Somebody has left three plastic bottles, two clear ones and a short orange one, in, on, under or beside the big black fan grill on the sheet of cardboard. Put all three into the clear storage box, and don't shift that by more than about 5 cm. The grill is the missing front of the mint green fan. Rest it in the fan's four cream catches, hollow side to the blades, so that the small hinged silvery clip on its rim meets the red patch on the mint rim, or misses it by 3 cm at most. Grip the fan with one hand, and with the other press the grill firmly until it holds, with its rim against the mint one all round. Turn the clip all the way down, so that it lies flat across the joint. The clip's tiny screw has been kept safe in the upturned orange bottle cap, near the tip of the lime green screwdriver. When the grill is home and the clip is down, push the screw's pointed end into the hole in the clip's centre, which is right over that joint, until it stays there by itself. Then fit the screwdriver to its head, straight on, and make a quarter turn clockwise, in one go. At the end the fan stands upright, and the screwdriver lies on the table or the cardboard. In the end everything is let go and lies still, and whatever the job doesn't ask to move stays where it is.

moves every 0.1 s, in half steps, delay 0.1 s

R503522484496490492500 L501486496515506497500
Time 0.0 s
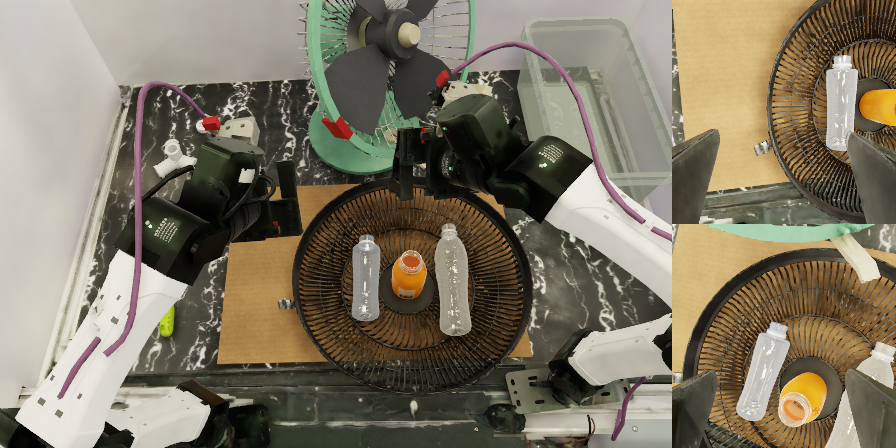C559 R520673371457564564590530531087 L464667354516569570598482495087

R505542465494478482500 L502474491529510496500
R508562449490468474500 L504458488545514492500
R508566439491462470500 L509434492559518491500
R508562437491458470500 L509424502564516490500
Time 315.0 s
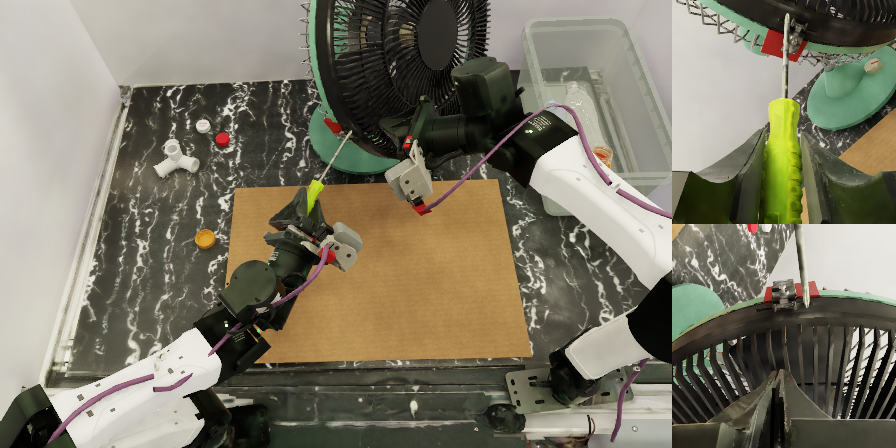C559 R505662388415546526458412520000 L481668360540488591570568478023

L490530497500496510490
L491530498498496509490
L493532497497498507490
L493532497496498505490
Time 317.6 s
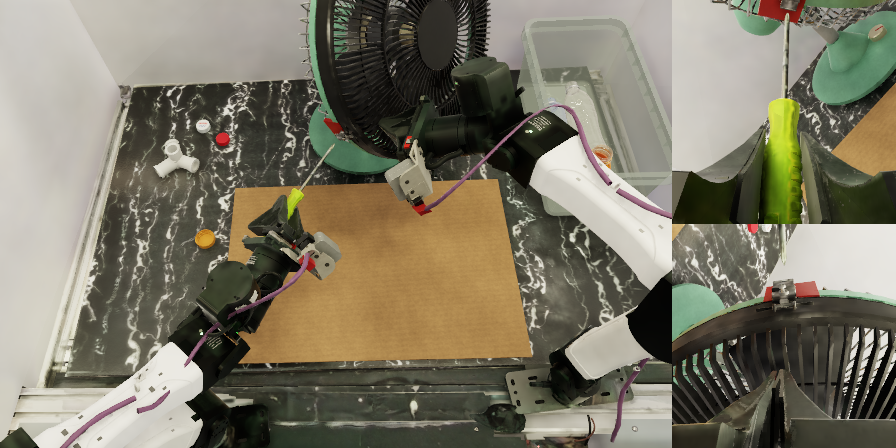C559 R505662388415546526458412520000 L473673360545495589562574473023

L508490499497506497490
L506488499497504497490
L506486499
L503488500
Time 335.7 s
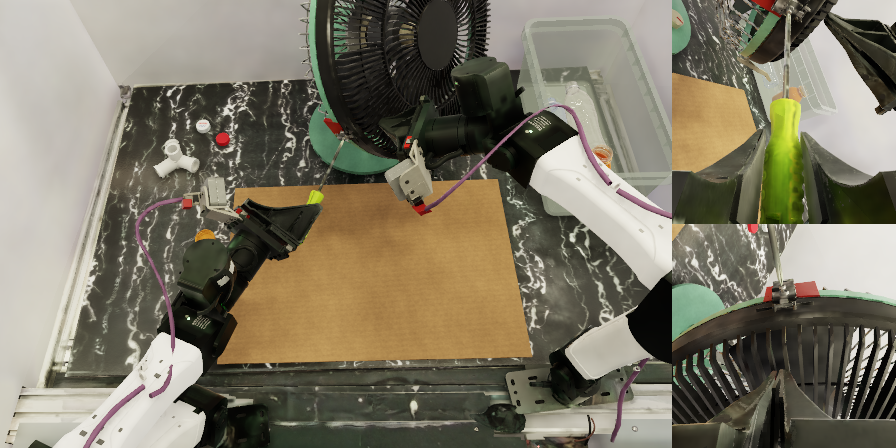C559 R505662388415546526458412520000 L478672360552495585544416468023

L500500503507498513490
L497502503511498519490
L497504503512496523490
L496504505514496527490
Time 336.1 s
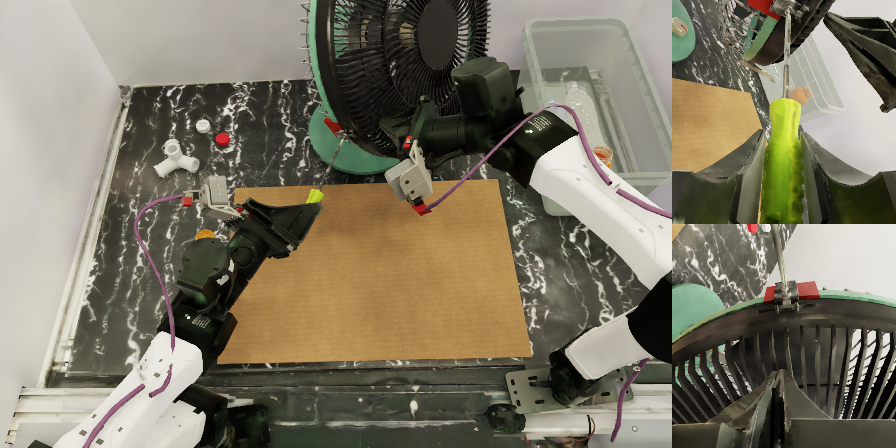C559 R505662388415546526458412520000 L478672361552495585550421464023

L495506503516494531490
L493506505516494534490
L493506505518492535490
L492506504518492538490
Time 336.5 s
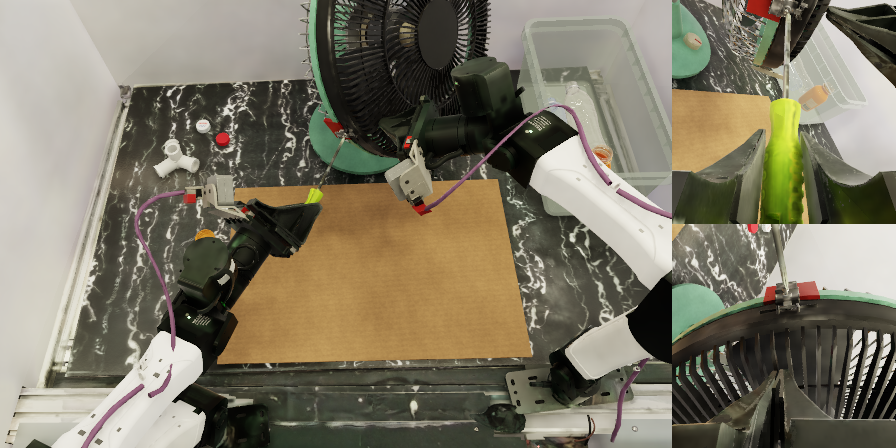C559 R505662388415546526458412520000 L478672361552495585561432458023

L492506504518492538490
L491506505518492538490
L491506505518492538490
L491506505518492538490
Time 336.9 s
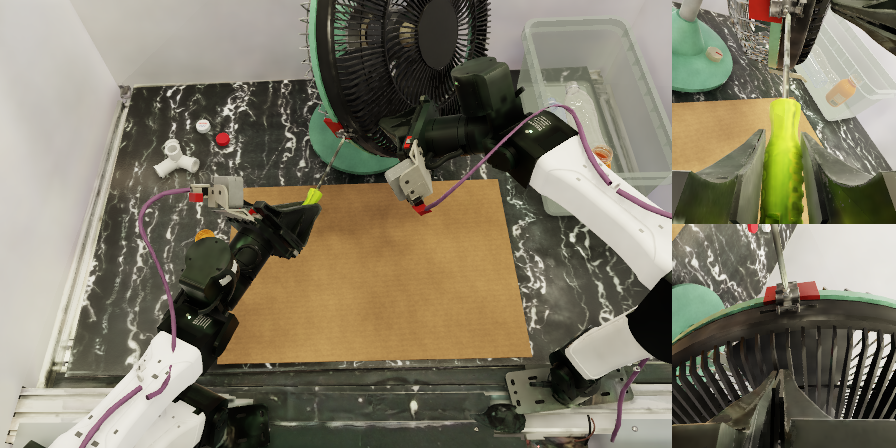C559 R505662388415546526458412520000 L478672361552495585571448453023

L489506504518492538490
L489504504518492538490
L489504504518492538490
L489504504520492539490
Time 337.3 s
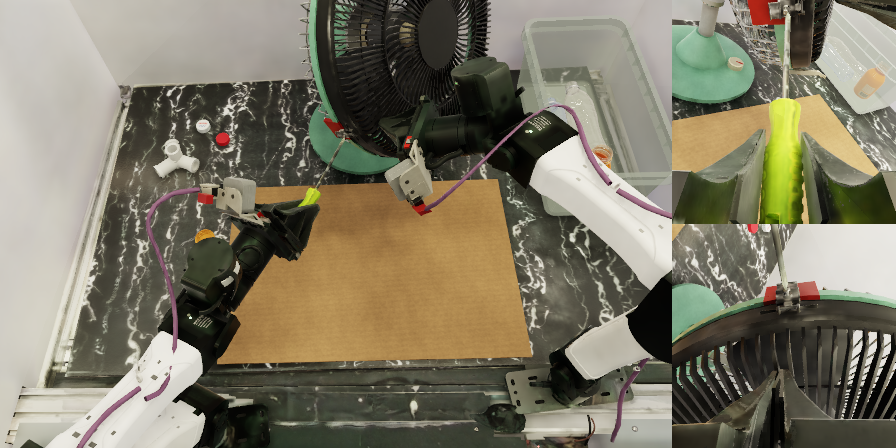C559 R505662388415546526458412520000 L477672361551495586580465450023

L489504504520492539490
L489502504520492539490
L489502504518492538490
L489500504518492538490
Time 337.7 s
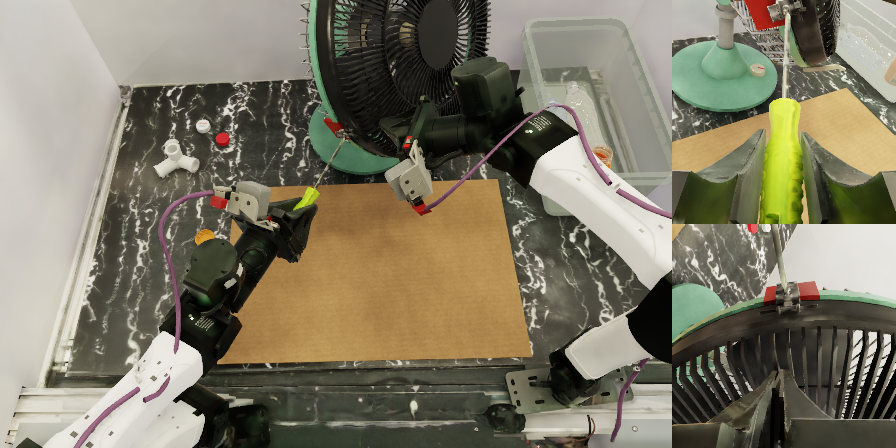C559 R505662388415546526458412520000 L477673362551495586585485449023

L489500504518492538490
L489500504518492538490
L489500504518492538490
L487498503519492536490
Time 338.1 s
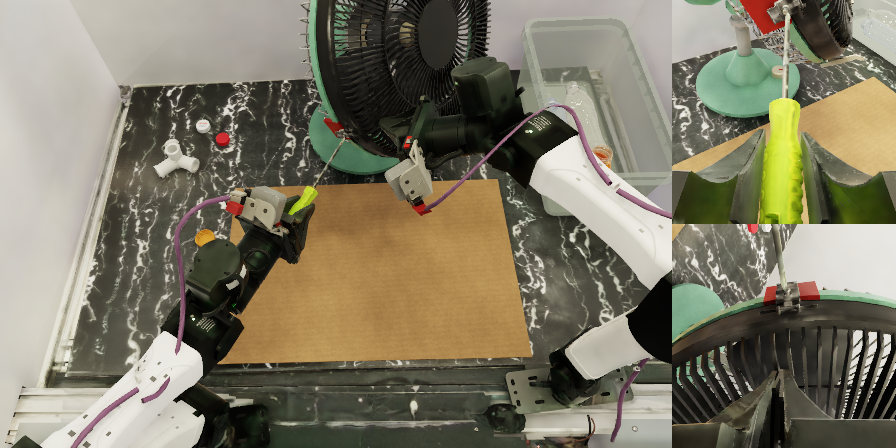C559 R505662388415546526458412520000 L477672362550495586587504450023

L487498503518492538490
L489498504518492538490
L489496504518492538490
L489496504520492539490
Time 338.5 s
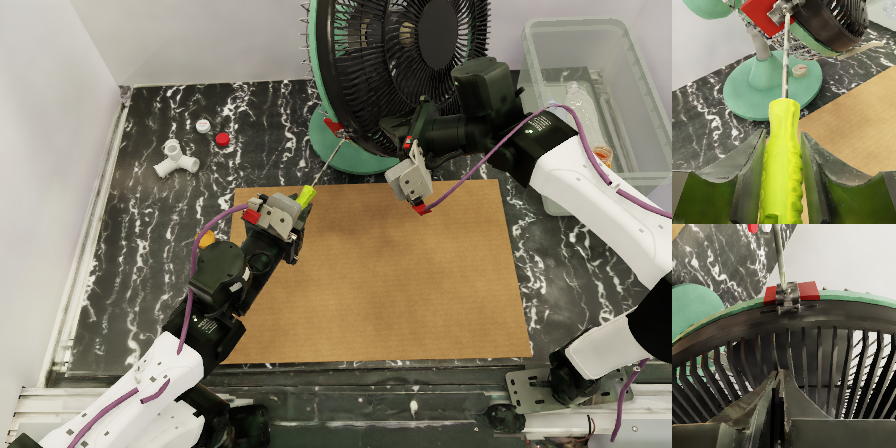C559 R505662388415546526458412520000 L476672362549496587585524453023

L489496504521492538490
L490494502521492538490
L490494502519492536490
L490494502519492536490
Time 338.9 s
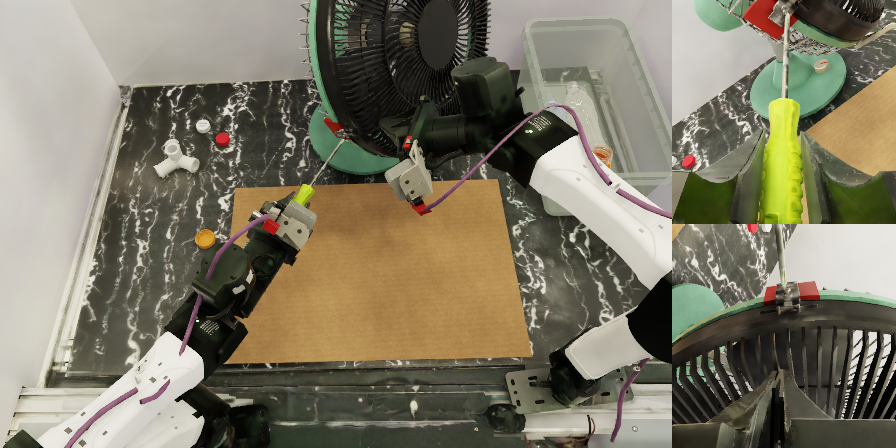C559 R505662388415546526458412520000 L476672362549496587580543457023

L490494502519492536490
L492494504519492536490
L492494504518492535490
L493496502516494531490
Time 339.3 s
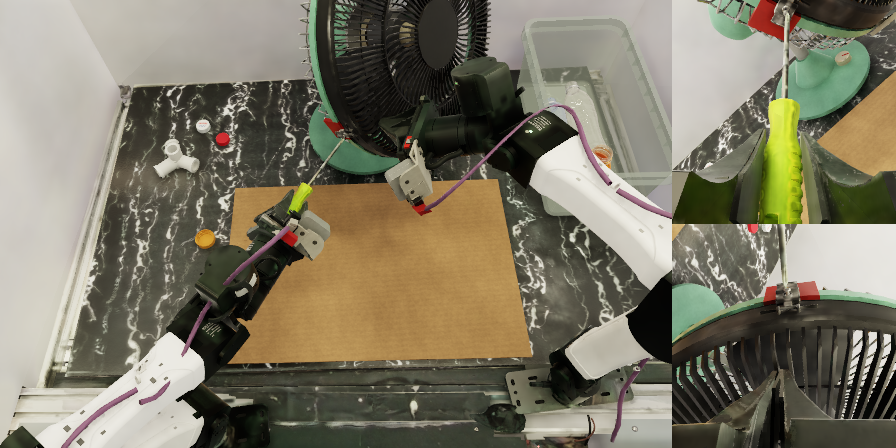C559 R505662388415546526458412520000 L475671362548496588572559463023

L493496502514494527490
L496496502512496523490
L496498502511496519490
L496498502507496513490
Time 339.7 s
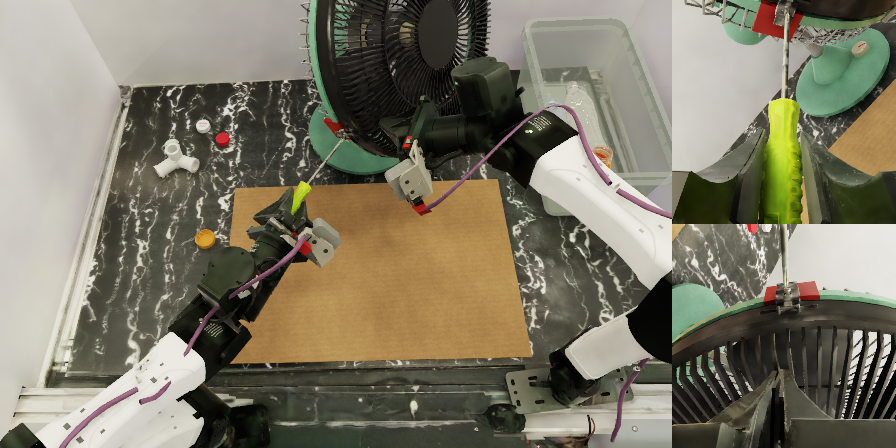C559 R505662388415546526458412520000 L475671362548496588564570468023

L497500500504496508490
L497500500502498504490
hold
hold
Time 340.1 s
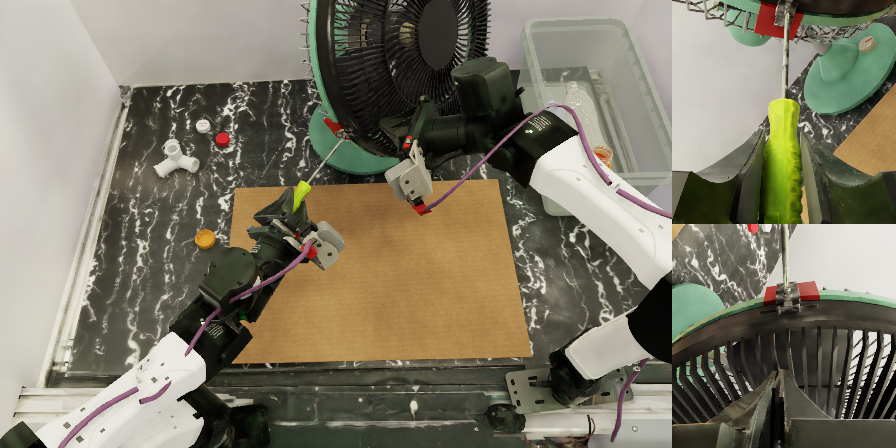C559 R505662388415546526458412520000 L475671362547496588562572470023

hold
L498504499
L497506497
L494508495
L493510492
L491512492
L488516493499498502490
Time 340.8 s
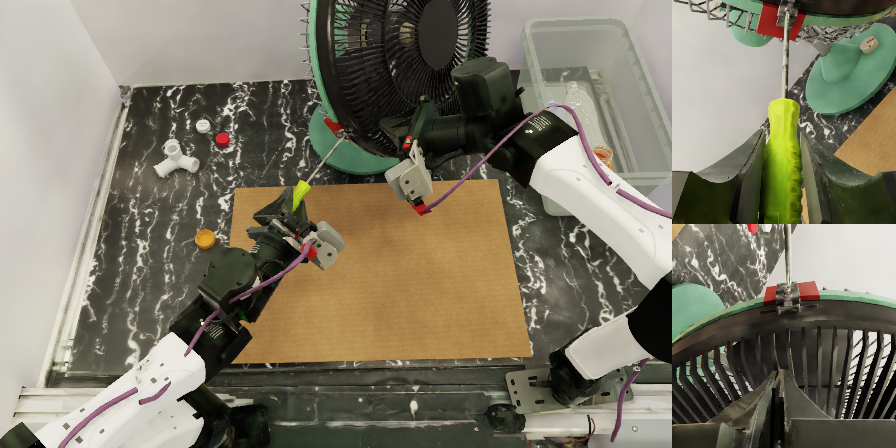C559 R505662388415546526458412520000 L474669362547494588563572471023

L487524497
L487534500493496505490
L489540504492496507490
L488542506489494507490
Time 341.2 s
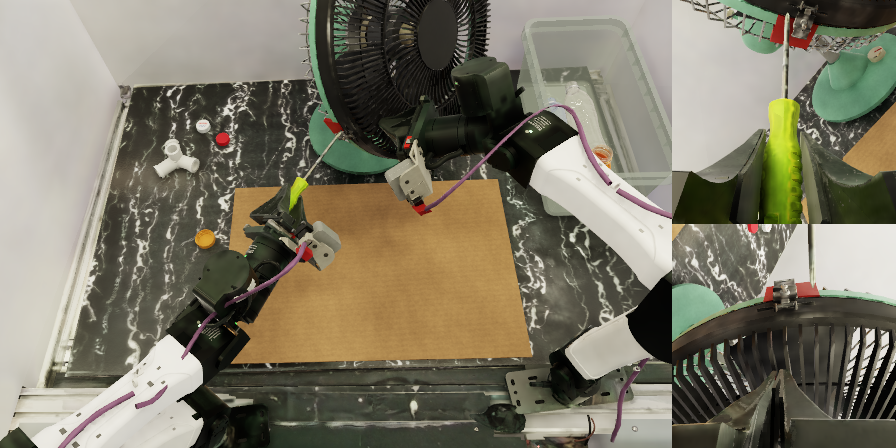C559 R505662388415546526458412520000 L474667362547491588564572473023

L488544508489494507490
L489546507488494508490
L491544505488496508490
L492540504489496507490
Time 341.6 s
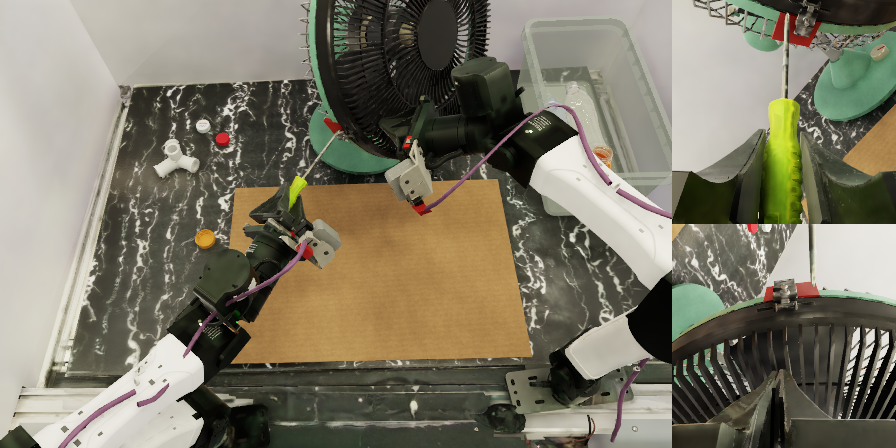C559 R505662388415546526458412520000 L474668362546492589564572474023

L492540504489498507490
L492540504489498507490
L493538502489498507490
L498538499489500507490
L501534498492502507490
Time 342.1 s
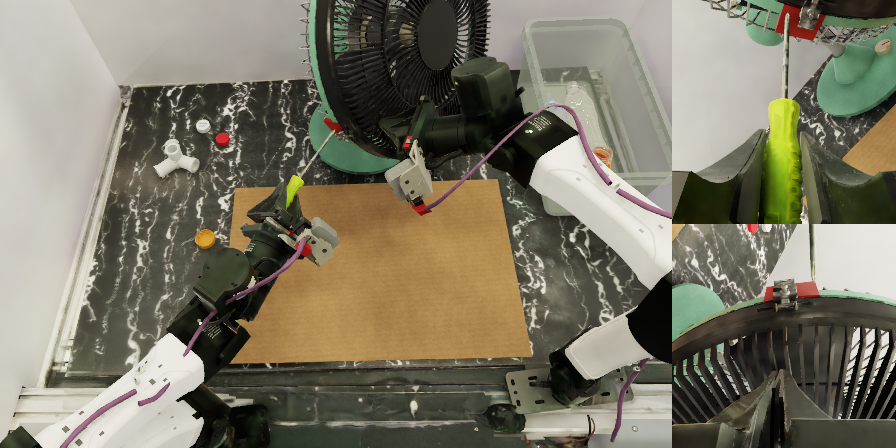C559 R505662388415546526458412520000 L472669363544493589564572474023

L501526498493502505490
L501514498
hold
hold
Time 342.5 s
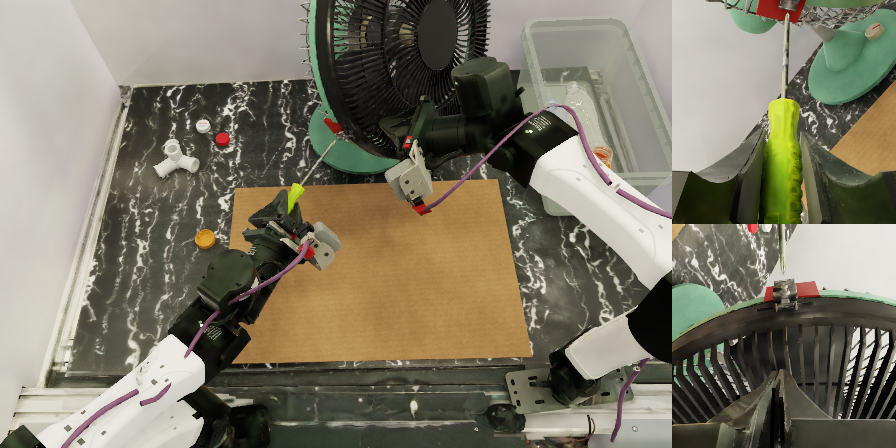C559 R505662388415546526458412520000 L472673363544498590562573471023

L501496498
L501496498
L501496498
L501496498
L501496498
L501496498
L500496500
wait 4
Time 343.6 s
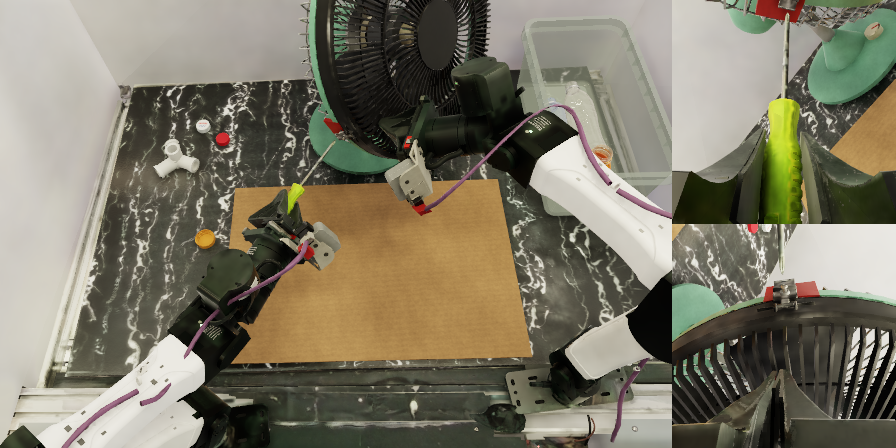C559 R505662388415546526458412520000 L472673363545497589562573471023

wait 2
L503496500
L504496501
L507494501
L509492502
L507492503
L508492506
L508490506
L508488506
L508482506
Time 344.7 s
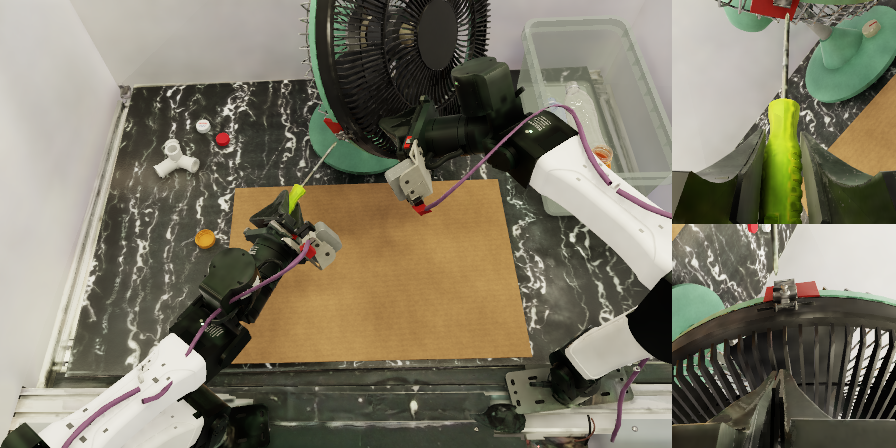C559 R505662388415546526458412520000 L473674363545499589561573470023

L509480505
L509478505
L509476505504500498490
L506474505
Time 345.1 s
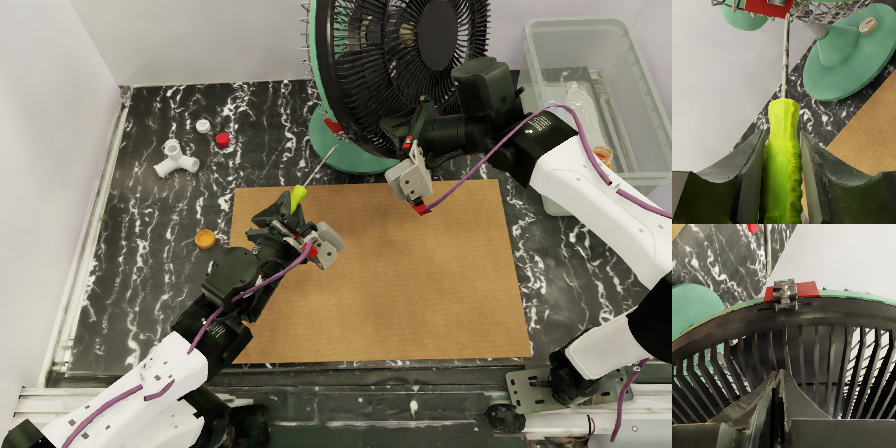C559 R505662388415546526458412520000 L473675364545500589561573469023

L506474505
L506474505
L507474503
L505474504
L503478503
L502482501
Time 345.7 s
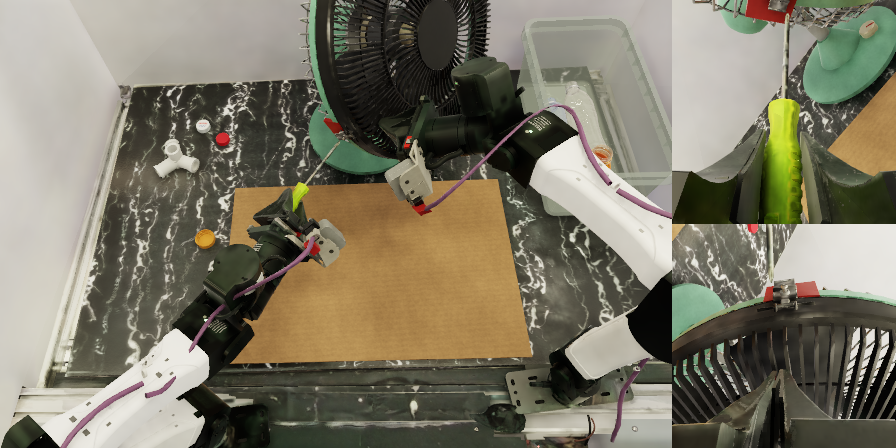C559 R505662388415546526458412520000 L474674364545500589561573469023

L500484500
L500484500
L500486500
L500486500
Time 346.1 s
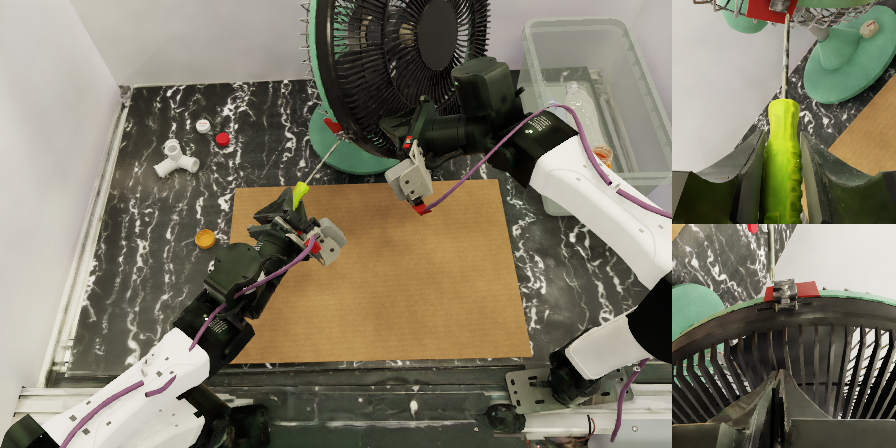C559 R505662388415546526458412520000 L474674364545500589561573469023

L500486500
L500486500
L500488500
L500490500
hold
L503512497
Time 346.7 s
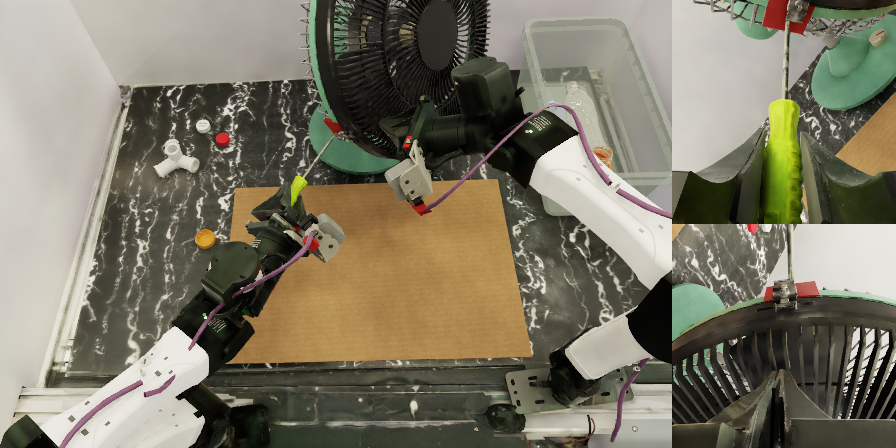C559 R505662388415546526458412520000 L474670365544496590563573473023

L503514497
L503514497
L503514497
L503514497
L501514498
L501514498
L501516498
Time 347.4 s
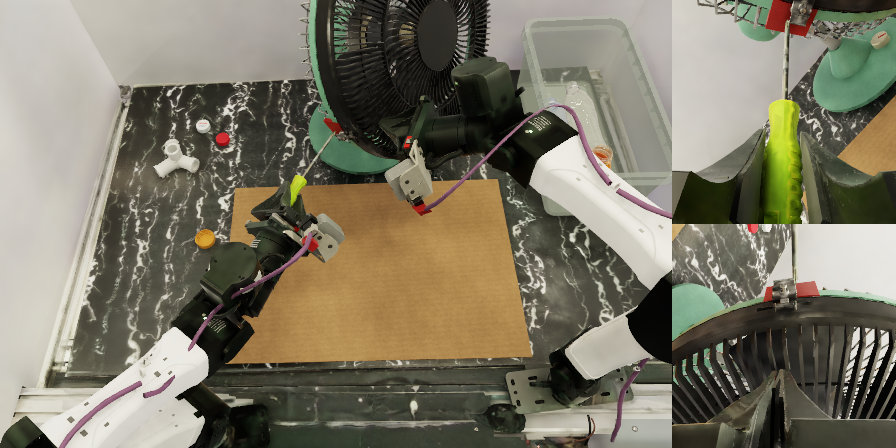C559 R505662388415546526458412520000 L474670365544495590563573473023

L501518498
L500518500495500503490
L500518500495500503490
L496518492
L490516484
L483520471
L476522463495500503490
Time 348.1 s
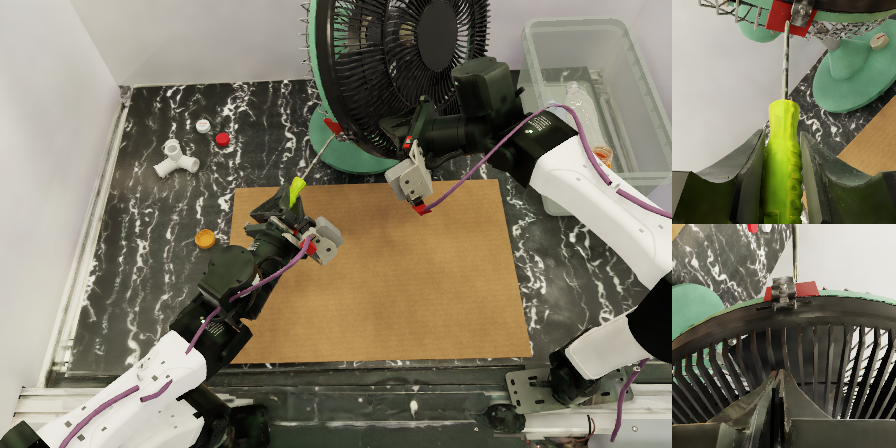C559 R505662388415546526458412520000 L473670362545495589563573473023

L471544485488496496490
L467566512483492486490
L470584543475488477490
L469590560471486469490
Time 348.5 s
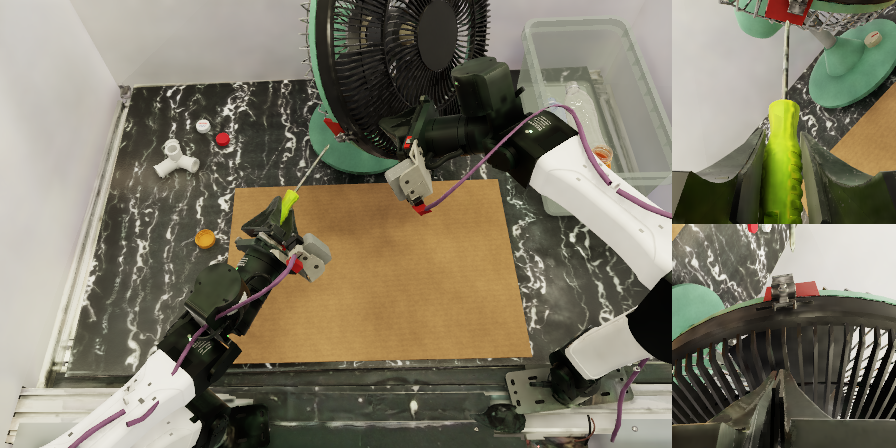C559 R505662388415546526458412520000 L469676360544497590566570471023

L477566556478488464490
L480548553484488459490
L480536553490488456490
L481524552494488457490
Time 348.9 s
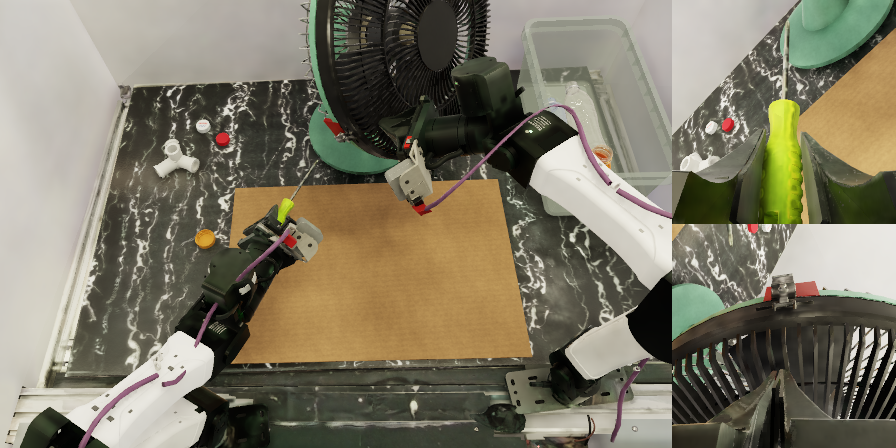C559 R505662388415546526458412520000 L466691369538507592575556465023

L477532556492486455490
L479536558491486454490
L479530555492486455490
L477532556491484457490
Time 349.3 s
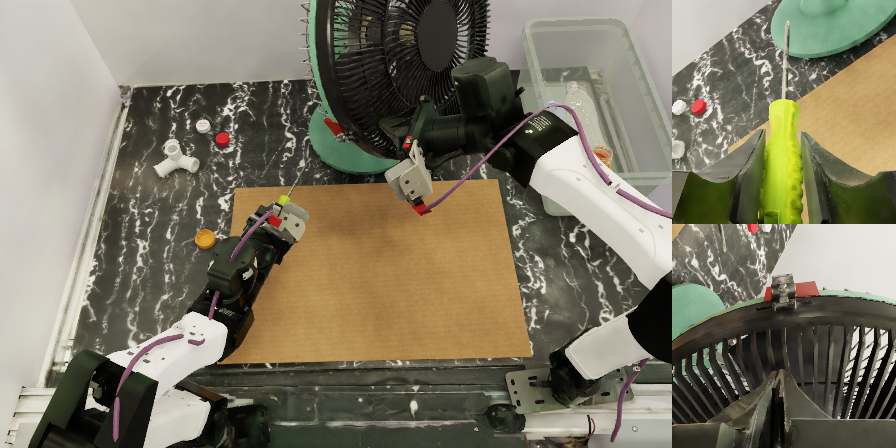C559 R505662388415546526458412520000 L463702377533512594585540465023

L478528559492484455490
L479520560496486458490
L479520568496484458490
L480512576498484455490
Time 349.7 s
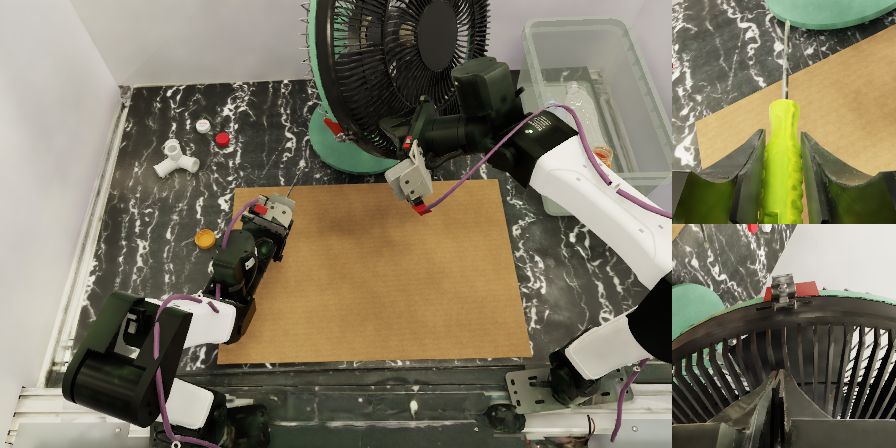C559 R505662388415546526458412520000 L459713382529518594592523468023

L482504573501484457490
L483516569500486462490
L485520560501488467490
L488512552504490473490
